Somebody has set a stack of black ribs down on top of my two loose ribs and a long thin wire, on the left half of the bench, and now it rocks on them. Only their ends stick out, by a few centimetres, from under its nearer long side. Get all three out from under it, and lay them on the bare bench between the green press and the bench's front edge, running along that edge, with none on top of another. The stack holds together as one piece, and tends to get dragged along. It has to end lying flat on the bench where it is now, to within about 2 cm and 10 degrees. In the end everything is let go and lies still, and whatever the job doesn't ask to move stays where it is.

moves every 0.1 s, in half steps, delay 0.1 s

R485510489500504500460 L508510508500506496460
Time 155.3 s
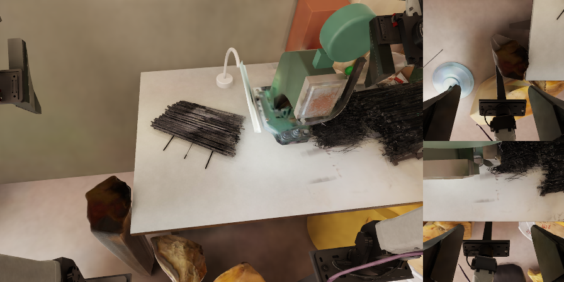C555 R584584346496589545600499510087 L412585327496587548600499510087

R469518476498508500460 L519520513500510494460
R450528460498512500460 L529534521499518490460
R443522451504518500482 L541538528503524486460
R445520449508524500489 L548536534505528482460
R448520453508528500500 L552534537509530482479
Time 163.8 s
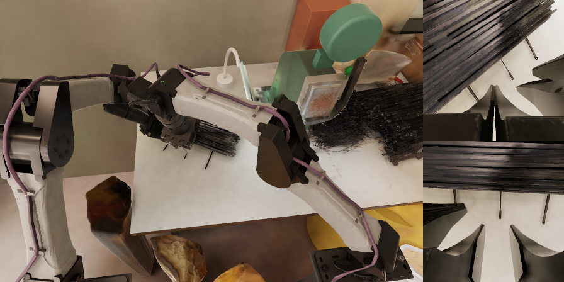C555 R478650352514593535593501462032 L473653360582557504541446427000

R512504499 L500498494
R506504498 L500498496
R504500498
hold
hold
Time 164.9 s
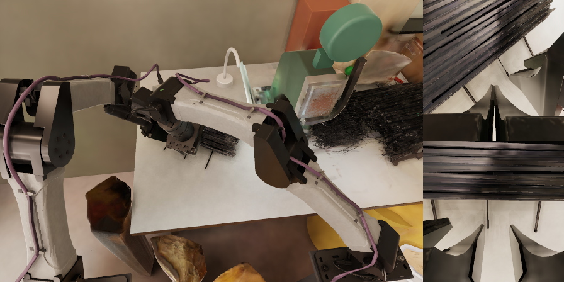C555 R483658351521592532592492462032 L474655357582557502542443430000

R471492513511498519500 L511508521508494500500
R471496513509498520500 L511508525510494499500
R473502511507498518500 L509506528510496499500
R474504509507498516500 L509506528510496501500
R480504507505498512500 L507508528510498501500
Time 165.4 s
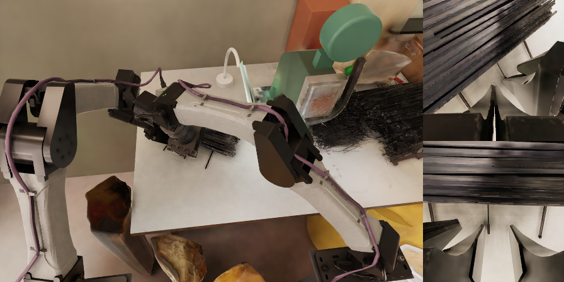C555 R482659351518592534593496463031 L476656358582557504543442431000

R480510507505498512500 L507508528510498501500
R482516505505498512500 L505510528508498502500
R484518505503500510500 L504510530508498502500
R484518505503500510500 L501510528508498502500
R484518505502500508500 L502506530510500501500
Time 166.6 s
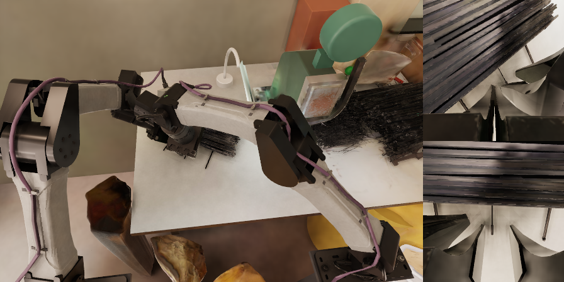C555 R480659352515592536593500463031 L477657358582557504543441432000

R490518501 L500502530512500501500
R490518501 L499502528512500501500
R490516501 L499502528512500501500
R490518501 L499502528512500501500
R490516501500500506500 L499502528512500501500
R490522501500500506487 L501502528512500501500
R490526501500500506487 L499502526510500501500
R490526499500500506491 L499502520508498504500
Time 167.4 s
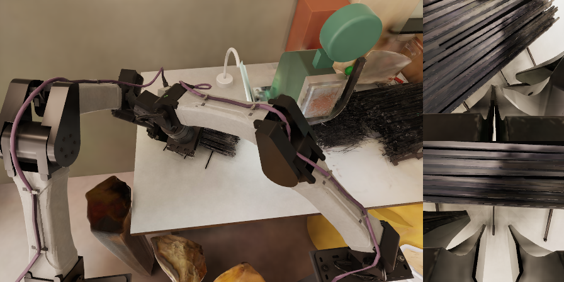C555 R481660352515592536593499463020 L477657360583556505543443430000

R488526499498500506500 L499502514506498504500
R488526499498500506500 L499502512
R488526499498500506500 L499504510
R488526499498500506500 L497504510
R488526499500500506500 L497504510
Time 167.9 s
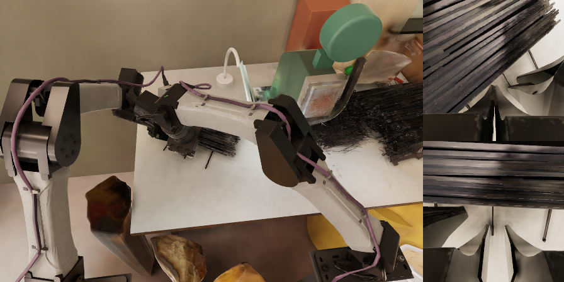C555 R481660352515592536593499463019 L478657361583556506543444429000

R488526499498500506500 L496504508
R488526499498500506500 L496504508
R488526499498500506500 L496504508
R488526499498500506500 L496504508
R488526499498500506500 L496504508
R488526499498500506500 L496502508
R488526499500500506500 L498502506
R488526499500500506500 L498500504
R488526499498500506500
R488526499498500506500
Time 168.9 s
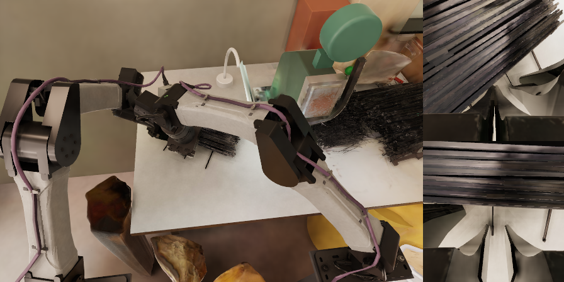C555 R481660352515592536593499463019 L477657361582557507544445429000

R488516499498500506482
R488508499498500506482
R488504499498500506492
R490500497498500506500
R490494497498500506500
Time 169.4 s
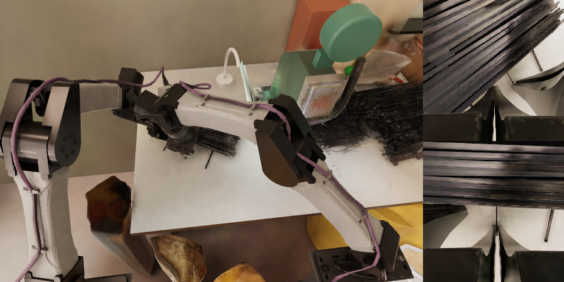C555 R480659353514592537593500463003 L477657362582557507545445429000

R490486497498500506500
R490484497498500506498
R490482497498500506498
R483482481498500506498
R476484465498500506498
R469484447498500506498
R465484432498502506498
R458484412498498506498
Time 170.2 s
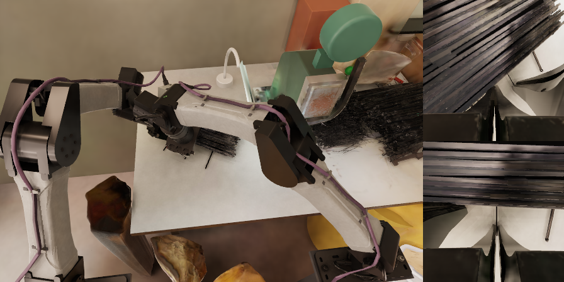C555 R479659350515591537592500462003 L477657362582557507545445429000

R453484398496496506498
R452484384496494506498
R456484376494492506498
R467484398492494508498
R477484393490490508498
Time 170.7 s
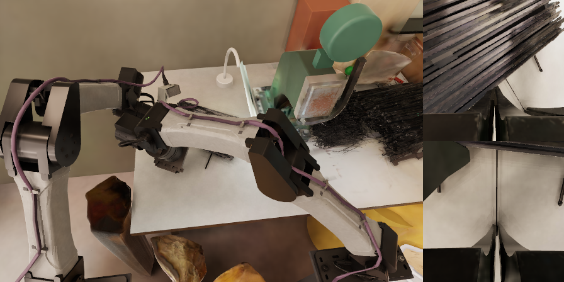C555 R473659337515590541594500465003 L477657361582557507545445429000

R480484389488488509498
R480484391488488509498
R480484381489480511498
R488482378489476513498
R490484386487478513498
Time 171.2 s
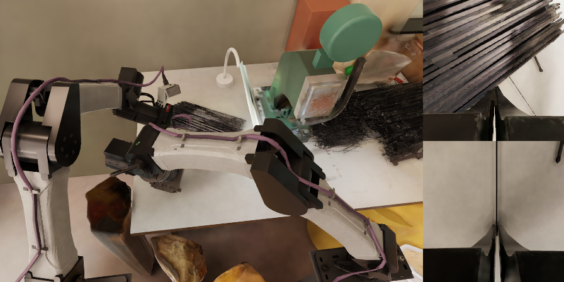C555 R474659324514589543596498473003 L477657362582557507545445429000

R511480405487472513499
R532476422487466511498
R545474440487464511498
R546470454489460511498
R542468458491456512498
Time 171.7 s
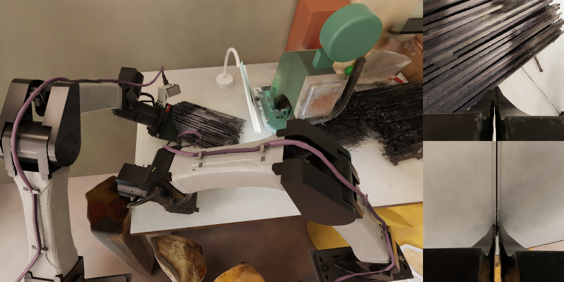C555 R485659312511591541599493489003 L477657362582557507545445429000

R536468460493458514498
R538464464493456514498
R543460470495454514498
R539460474495456514498
R549460478495456512499
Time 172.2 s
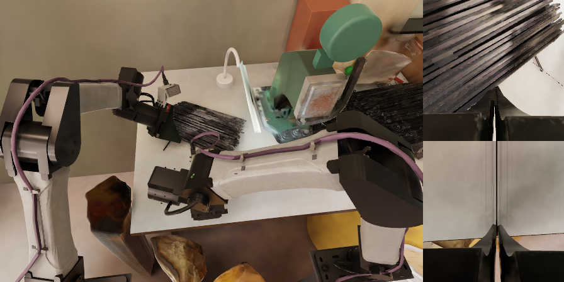C555 R500655307503592539598490516003 L477657362582557507545445429000

R551462481497454514499
R549468485497458512498
R552468493497458512498
R552472497497454512498
R548478496497458512498
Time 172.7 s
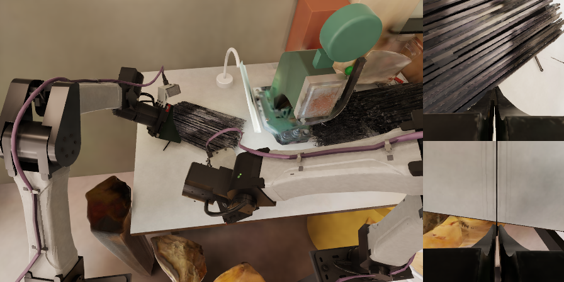C555 R514652306496592538593489536003 L477657362582557507545445429000

R552480499499454512498
R552486501499452512498
R546490502499456510498
R546490506499452512498
R547492510499448512498
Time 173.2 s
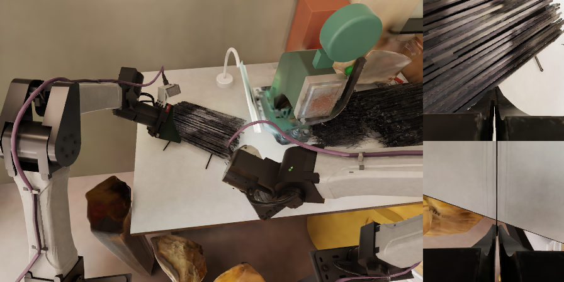C555 R529650307491593535582487556003 L477657362582557507545445429000

R542494508501454512498
R541492512501450512498
R543494516503444512498
R537496514503450512498
R539496516503446514498
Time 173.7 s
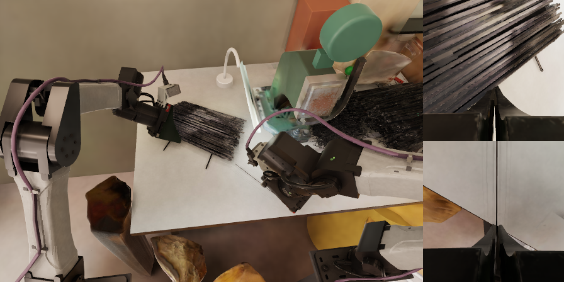C555 R545650312486594532569486571003 L477657362582557507545445429000

R539496520503442512498
R535500516503448512498
R535500516505442512498
R539500520505436512498
R531500516505444512498
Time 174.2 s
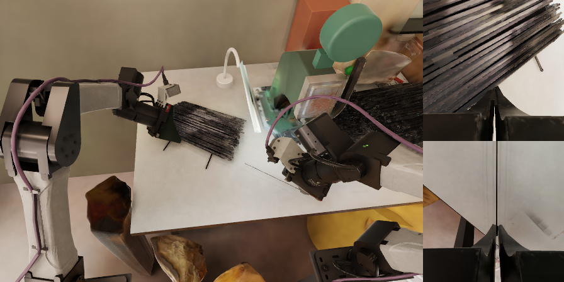C555 R557649318479594527552487585003 L477657362582557507545445429000

R529504521507438512499
R525508525507432512498
R517508523507444514498
R516504533509440514498
R516496547515434517498
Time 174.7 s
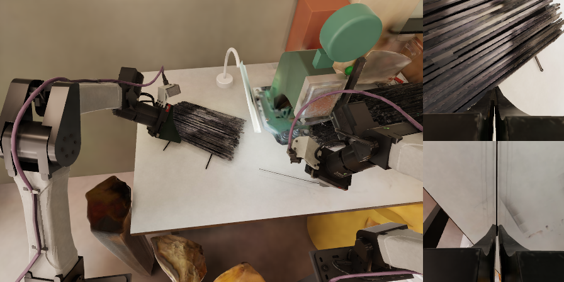C555 R569653322474595519529489595003 L477657362582557507545445429000

R508492546515446517498
R504496546517446517498
R498498542517448517498
R502502542515454515498
R496498536515462515498
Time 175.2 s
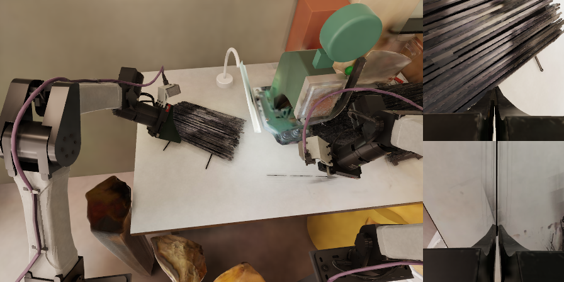C555 R578656330468594512505489599003 L477657362582557507545445429000

R489498529515466515498
R489500525513472513498
R491502520511476513498
R491500516511482511498
R489502513510486509499
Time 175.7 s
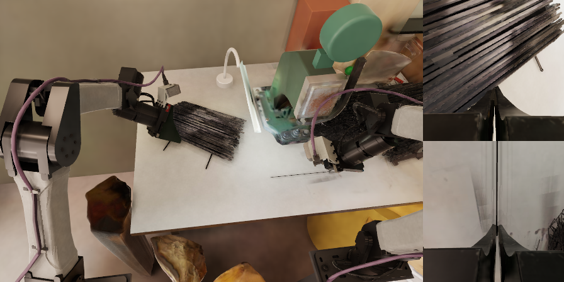C555 R580658334463592509492487599003 L477657362582557507545445429000

R485504511510490509499
R484510509508492510499
R484512509508494510499
R484508509510496509499
R484504507510496507499
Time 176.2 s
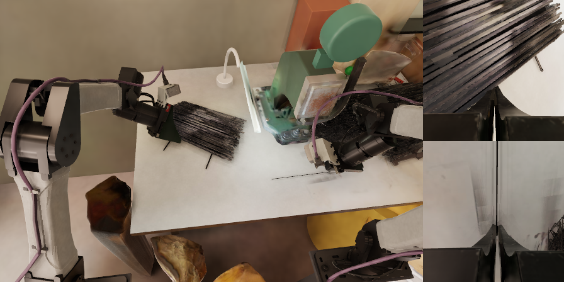C555 R580659334462592508488486598003 L477657362582557507545445429000

R484502505510498507498
R486502505508498508498
R486502505508498508498
R484502505508498508498
R486502505508498508498
R484502505508498508498
R484502503508498508498
R486502503508498508498
R484502503508498508498
R484502503508498508498
R484502503508498508498
R484502503508498508518
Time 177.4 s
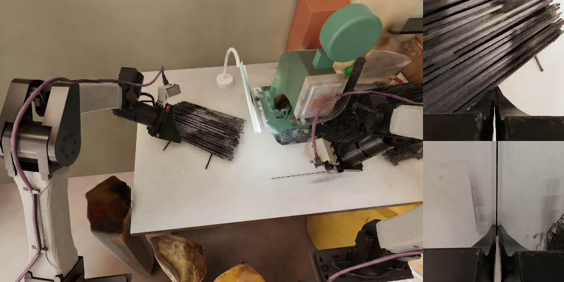C555 R580659334462592509488486598003 L477657362582557507545445429000

R484502503508498508518
R486500501506498508515
R487502489500498506500
R489502489498500506500
R489502489496500506500
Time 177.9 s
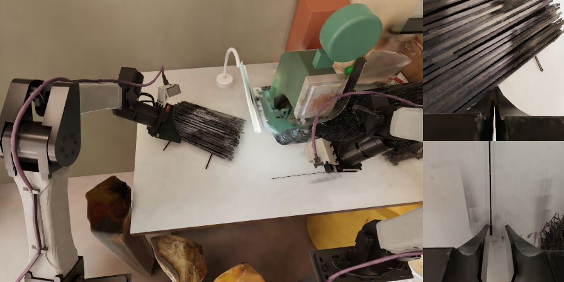C555 R579659336462591513488481597020 L477657362582557507545445429000

R489502489496500506500
R487486489496498506500
R487470489496498506500
R489448485496498506500
R489428485498500506500
R481414481502500506500 L503492488
R468414468502500506500 L505482476
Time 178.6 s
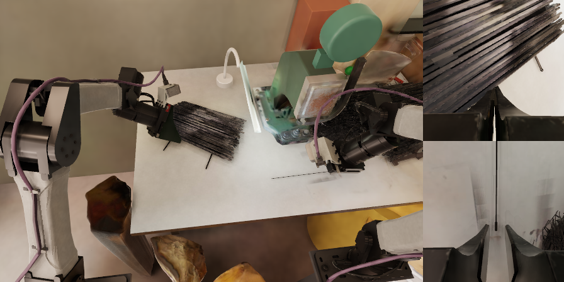C555 R579653334462591513488481598020 L477657362582557507545445429000

R460436454496516508500 L512474461
R451454450490532508500 L520462453
R443472441487544511500 L536454464
R436488427482552509500 L549458476508498498500
R451492440484546507500 L541472486506496498500
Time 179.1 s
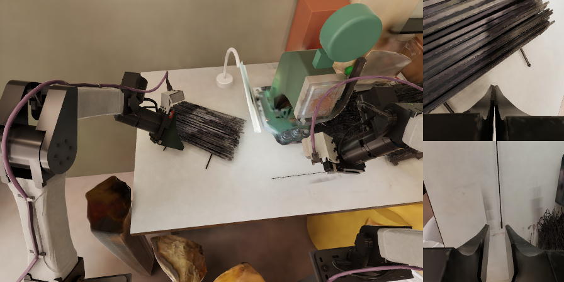C555 R568645324461591516502484599020 L483655353582558504543444429000

R455490448488550505500 L536486490
R454490452490554504500 L532494496502494498500
R458492458492546502500 L526492501504494498500
R456488462496552504500 L526494503504496498500
R452488464496558504500 L524502503504494500500
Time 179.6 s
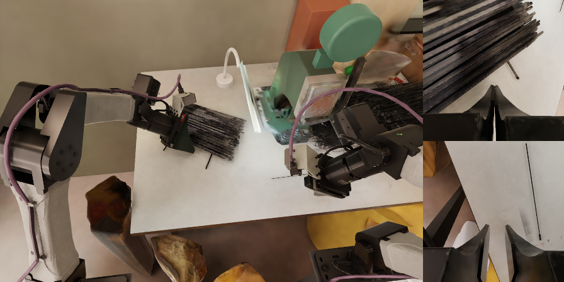C555 R558645312464592516523492597020 L489656352582557504543445428000

R456488470498552504500 L518502501
R453486474498558506500 L510504499
R445486477498566506500
R453486484502554506500
R448486493502558508500
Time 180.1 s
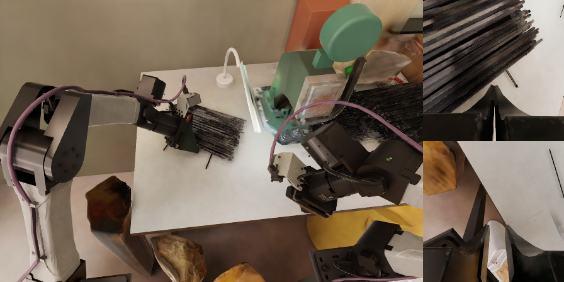C555 R549645302470593519545497589020 L491657352582558506544446428000

R440484499502566508500
R420482500503568510500
R408476507503572514500 L500494502
R399468525509576518500 L500490502
R395466531511574519500 L500490502
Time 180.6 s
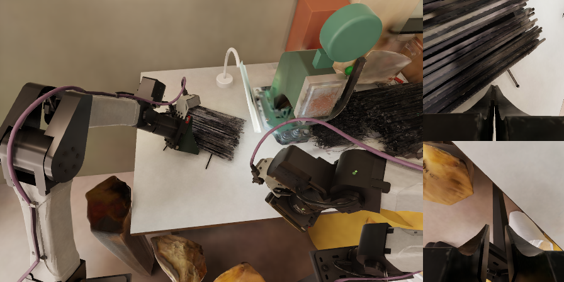C555 R538647298482596523572497570020 L491658352581558507545445430000

R396470543513572517500 L500490502
R398474549515570515500 L500490502
R399476559515568515500 L500490502
R399476565515566513500 L500490502
R404478573515564513500 L500490502
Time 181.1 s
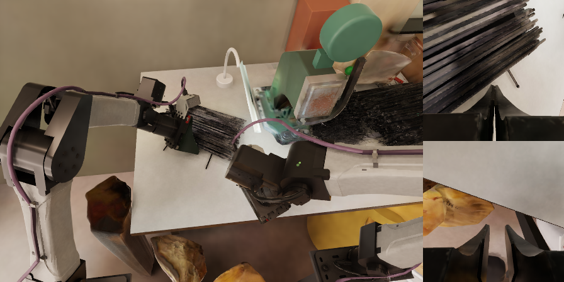C555 R523647304491595530591496541020 L491658352581558507545445430000

R412480579513562511500 L500490502
R437482565512548509500 L500490502
R445484569510548505500 L500492500
R449484571510548501500 L500492502
R453486566508542500500 L500492500
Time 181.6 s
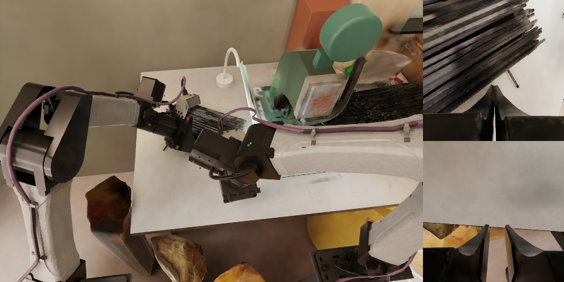C555 R508646316496594534599499513020 L491657352581558507545445430000

R457488566508544500500 L500492500
R459490568508546498500 L500492500
R465490562508542496500 L500494500
R463492564508546496500 L500494500
R467492564506548494500 L500496500
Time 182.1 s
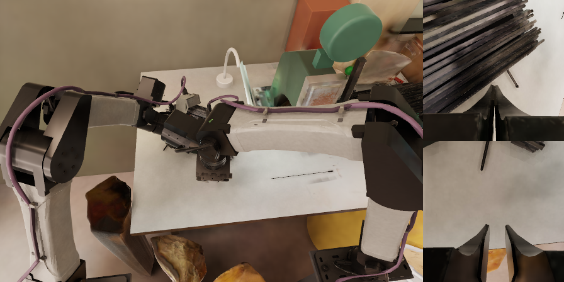C555 R497647327504594535599500489020 L491657352581558507545445429000

R477490553506540494500
R493500550506534494500
R506506546503528490500
R506504542504520492500
R510508544506514494500
